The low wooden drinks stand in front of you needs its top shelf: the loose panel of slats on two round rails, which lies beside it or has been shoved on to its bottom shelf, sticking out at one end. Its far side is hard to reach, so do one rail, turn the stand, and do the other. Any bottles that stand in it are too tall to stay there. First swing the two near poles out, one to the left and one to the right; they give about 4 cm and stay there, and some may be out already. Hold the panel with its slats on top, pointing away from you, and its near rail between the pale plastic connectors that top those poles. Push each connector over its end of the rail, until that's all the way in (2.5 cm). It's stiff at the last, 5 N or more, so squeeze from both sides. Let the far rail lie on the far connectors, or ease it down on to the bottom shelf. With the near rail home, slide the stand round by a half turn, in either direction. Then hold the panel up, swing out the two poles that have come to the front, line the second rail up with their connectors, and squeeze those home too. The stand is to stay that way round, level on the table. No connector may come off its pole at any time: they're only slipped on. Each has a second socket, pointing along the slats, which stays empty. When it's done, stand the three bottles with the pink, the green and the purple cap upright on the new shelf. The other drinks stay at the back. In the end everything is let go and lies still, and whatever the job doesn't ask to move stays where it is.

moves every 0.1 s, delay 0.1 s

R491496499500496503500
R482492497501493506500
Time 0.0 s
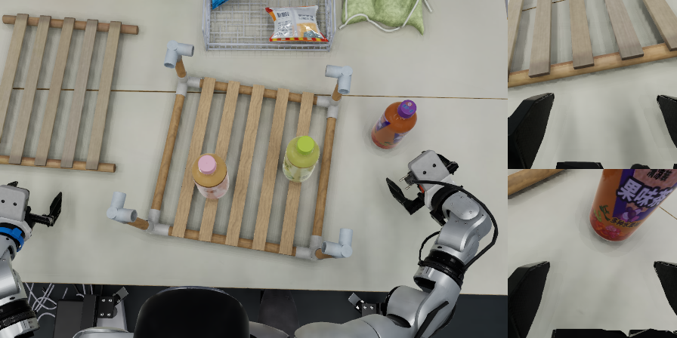C574 R574721316466564568580481557082e561685249 L397725306510554583597515479082e416695229

R462481494502486512500
R447472492503480517500
R434464490504476520500
R430462489505476521500
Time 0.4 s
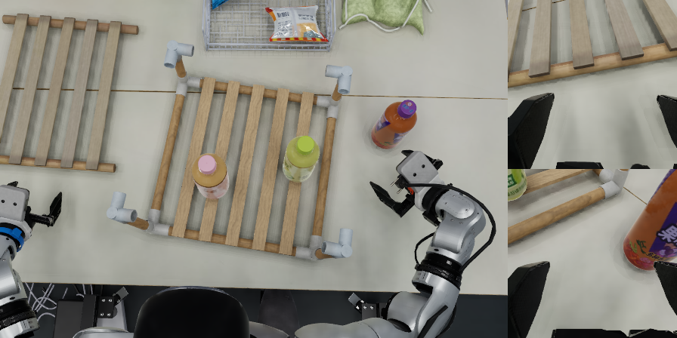C574 R558715314443556560568491573082e561686247 L397725306510554583597515479082e416695229

R432464487504477520500
R437465488503479519500
R455474490502485514500
R468482493502490510500e502497500
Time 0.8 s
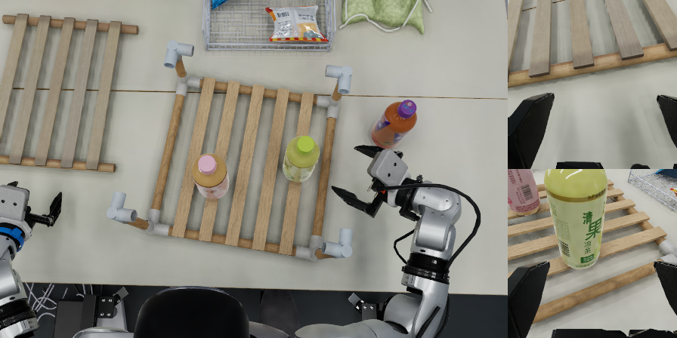C574 R539705311422542546551499586082e561688246 L397725306510554583597515479082e416695229

R484491496501495505500e503496499
R492495498501498503500
R496497500
R498497500
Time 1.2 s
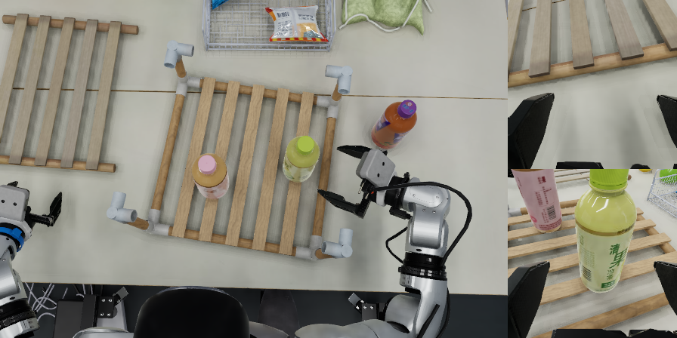C574 R533702309417537541544501590082e561687246 L397725306510554583597515479082e416695229

R498498500
R499498500
hold
hold
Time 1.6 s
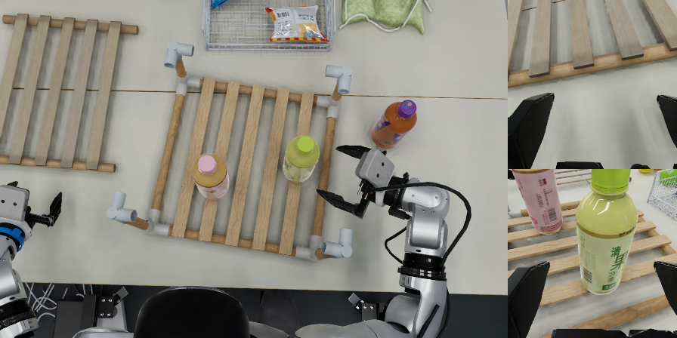C574 R533702309416536541544501590082e561687246 L397725306510554583597515479082e416695229

hold
hold
R498501503
R496502506
R488507512
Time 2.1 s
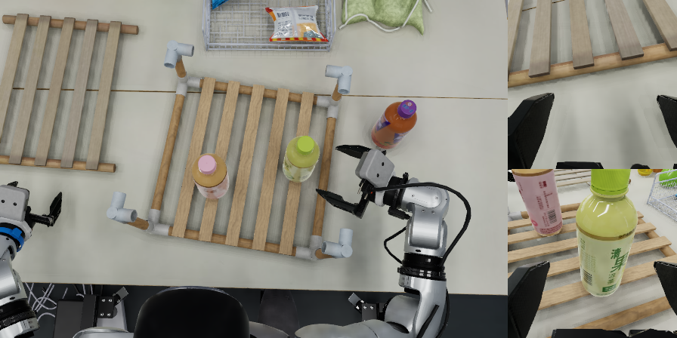C574 R532702310416535541544501590082e561688246 L397725306510554583597515479082e416695229

R481512516
R474517516
R471519515498500498500
R476516511498500498500
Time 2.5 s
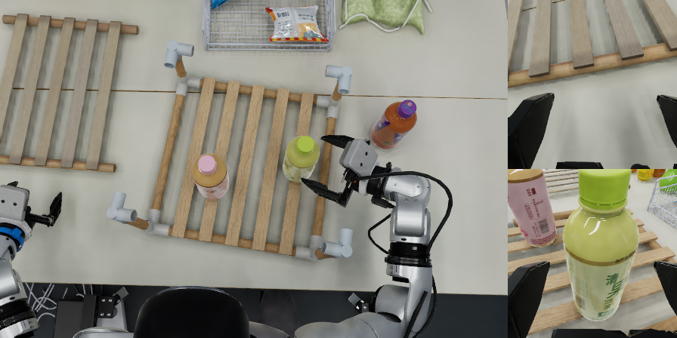C574 R525704315415533541545502590082e558690251 L397725306510554583597515479082e416695229

R482513509499499497500
R491509505499500497464
R495506503499499498464
R498501501500499498477
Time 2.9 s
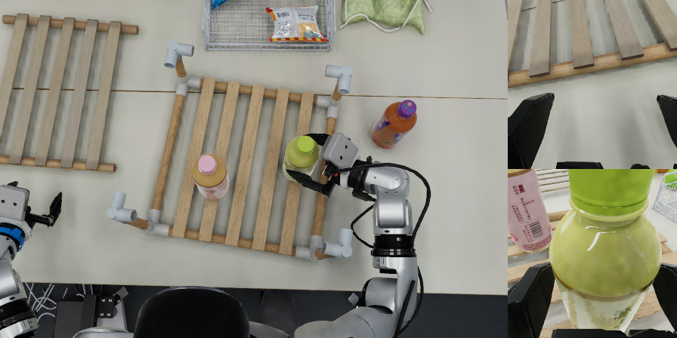C574 R520707318416534541545503589064e555692254 L397725306510554583597515479082e416695229

R499499501500499498488
R502493500500501498488
R505487501500501498488
R522486501501506499490
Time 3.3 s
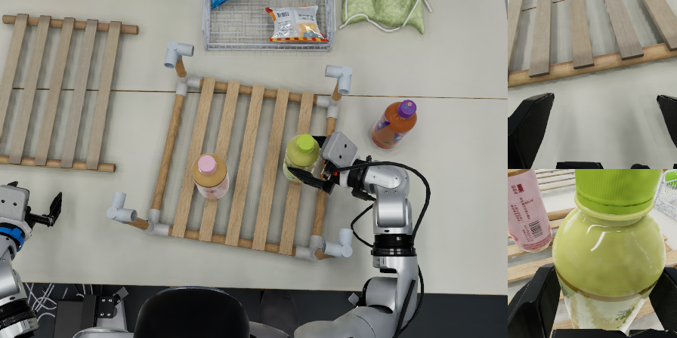C574 R521707318417537541546504589058e556691253 L397725306510554583597515479082e416695229

R536485502502510500490
R553491501503516500490
R563495501504520500490
R570498500504524500490
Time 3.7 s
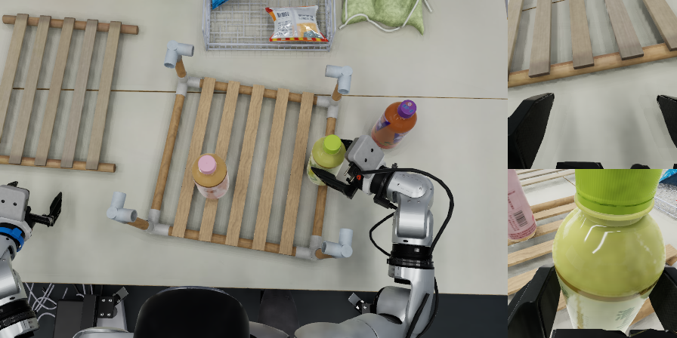C574 R534707317424539552558505581058e559689249 L397725306510554583597515479082e416695229

R571496499505525500490
R572494497505527499490
R572495495505528499490
R573493492505529499490
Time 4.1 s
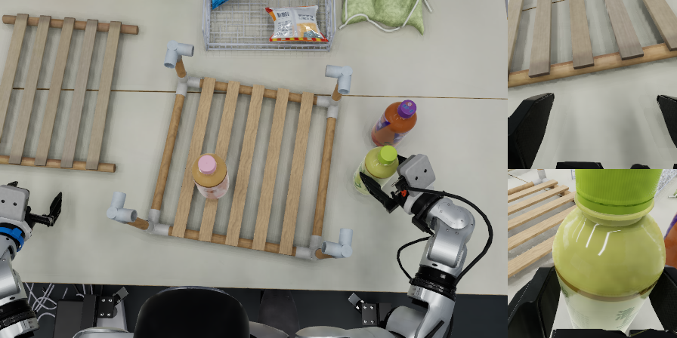C574 R561710313447539575583505555058e562688240 L397725306510554583597515479082e416695229

R573493491505530498490
R573492489504531498490
R573492487503531497490
R568491486503529497490
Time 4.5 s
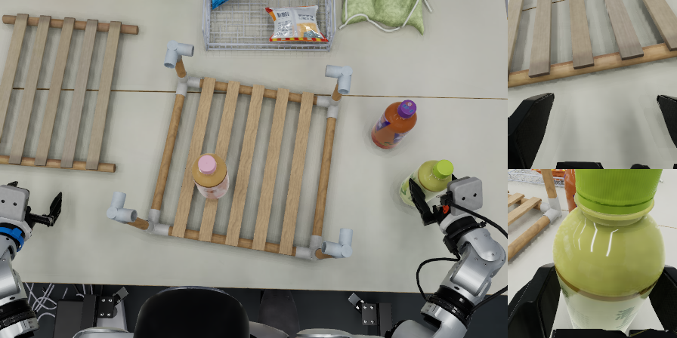C574 R586711307479539590598505521058e562688236 L397725306510554583597515479082e416695229

R564492486503528497490
R549495489502522498490
R537497492502516497490
R521500497502508497490
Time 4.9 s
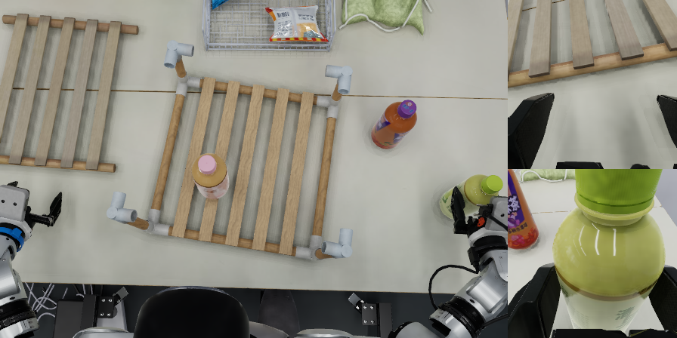C574 R603713302506539592599505491058e563687235 L397725306510554583597515479082e416695229

R512503500502504496490
R505506501501500496490
R502507501500499496490
R500508500498498497490
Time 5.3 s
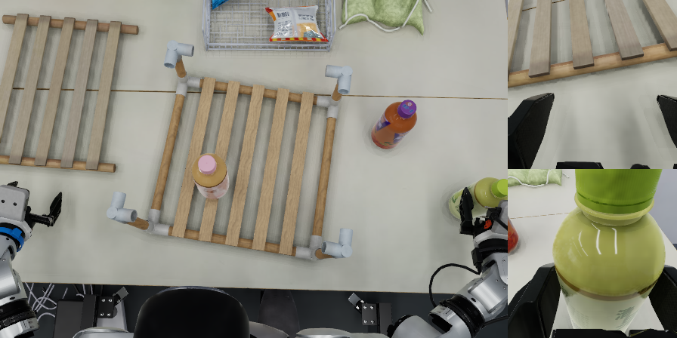C574 R606714302511535593599504487058e563687237 L397725306510554583597515479082e416695229

R499509499498499498490
R499508499497499498490
R499508498496499499490
R498508498496499499490
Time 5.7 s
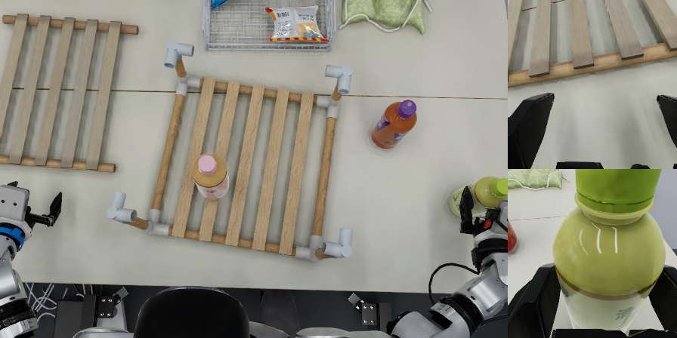C574 R606714303511533594599503488058e563687239 L397725306510554583597515479082e416695229

R498508498496499499490
R498508498496499499490
R498507497497499500490
R498507497497499501490
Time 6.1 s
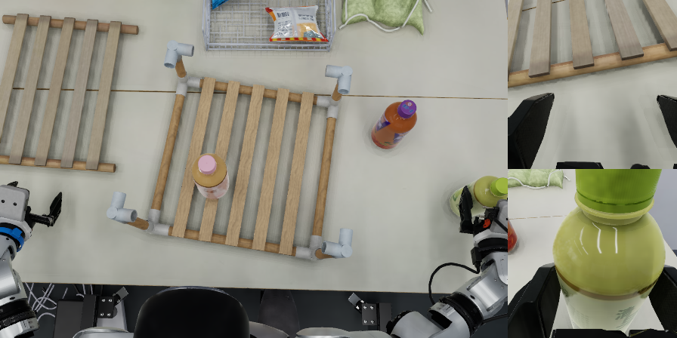C574 R606714303510534594599501488058e563687239 L397725306510554583597515479082e416695229

R499506497
R500506497
R501504498
R500504498
